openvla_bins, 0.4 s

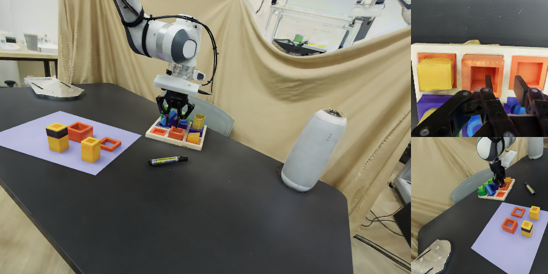R -122 -50 750, -22 87 43, -97 -23 -4, 32. Camera 372, 23 -87 -43

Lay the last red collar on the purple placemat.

128 129 129 128 129 128 94
